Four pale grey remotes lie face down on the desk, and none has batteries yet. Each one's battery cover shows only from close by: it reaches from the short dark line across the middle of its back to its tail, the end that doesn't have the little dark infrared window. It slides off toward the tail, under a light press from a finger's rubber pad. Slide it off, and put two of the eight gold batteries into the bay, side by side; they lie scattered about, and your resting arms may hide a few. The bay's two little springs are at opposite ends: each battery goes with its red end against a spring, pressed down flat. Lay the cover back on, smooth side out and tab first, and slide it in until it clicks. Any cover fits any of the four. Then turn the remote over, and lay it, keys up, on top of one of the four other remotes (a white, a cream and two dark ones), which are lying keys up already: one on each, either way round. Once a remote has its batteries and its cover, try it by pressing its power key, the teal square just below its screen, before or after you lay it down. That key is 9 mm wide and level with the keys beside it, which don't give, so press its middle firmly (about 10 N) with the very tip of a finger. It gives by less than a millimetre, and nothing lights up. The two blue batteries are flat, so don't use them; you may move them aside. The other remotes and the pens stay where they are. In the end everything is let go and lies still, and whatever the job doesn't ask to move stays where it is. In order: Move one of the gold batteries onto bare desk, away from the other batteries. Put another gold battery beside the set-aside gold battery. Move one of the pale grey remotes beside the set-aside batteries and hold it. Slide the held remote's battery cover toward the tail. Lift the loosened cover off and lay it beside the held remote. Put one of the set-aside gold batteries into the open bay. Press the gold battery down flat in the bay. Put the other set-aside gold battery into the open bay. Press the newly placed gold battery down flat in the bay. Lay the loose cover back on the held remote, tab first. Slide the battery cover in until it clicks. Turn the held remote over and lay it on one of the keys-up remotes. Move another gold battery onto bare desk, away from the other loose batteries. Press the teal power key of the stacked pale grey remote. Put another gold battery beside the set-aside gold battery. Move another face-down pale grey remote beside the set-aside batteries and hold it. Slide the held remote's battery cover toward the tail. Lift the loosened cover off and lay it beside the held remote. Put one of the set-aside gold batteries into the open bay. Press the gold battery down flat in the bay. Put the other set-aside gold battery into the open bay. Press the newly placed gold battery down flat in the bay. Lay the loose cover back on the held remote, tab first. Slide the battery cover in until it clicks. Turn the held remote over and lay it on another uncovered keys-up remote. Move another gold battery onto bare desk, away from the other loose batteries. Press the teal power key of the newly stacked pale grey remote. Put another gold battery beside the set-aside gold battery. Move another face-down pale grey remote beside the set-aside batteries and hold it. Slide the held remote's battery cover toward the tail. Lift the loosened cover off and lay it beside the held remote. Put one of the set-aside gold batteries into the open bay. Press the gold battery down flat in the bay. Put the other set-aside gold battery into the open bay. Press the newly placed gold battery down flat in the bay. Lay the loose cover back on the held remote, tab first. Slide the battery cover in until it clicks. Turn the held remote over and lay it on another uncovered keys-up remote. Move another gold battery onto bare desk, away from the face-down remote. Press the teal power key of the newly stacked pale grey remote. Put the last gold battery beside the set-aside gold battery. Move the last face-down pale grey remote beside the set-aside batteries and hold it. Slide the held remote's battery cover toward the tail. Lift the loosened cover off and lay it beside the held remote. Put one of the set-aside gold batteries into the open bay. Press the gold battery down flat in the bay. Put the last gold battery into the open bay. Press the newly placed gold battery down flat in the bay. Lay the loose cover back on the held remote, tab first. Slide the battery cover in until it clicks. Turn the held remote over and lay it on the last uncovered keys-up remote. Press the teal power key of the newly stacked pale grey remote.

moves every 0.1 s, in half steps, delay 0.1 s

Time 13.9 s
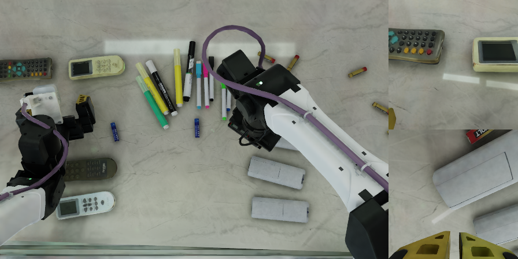C579 R530698287505600493580492440006 L424700308483553583598504518094

R495484497
R507486502505488505540
R517486508506476507540
R546488519509446510532
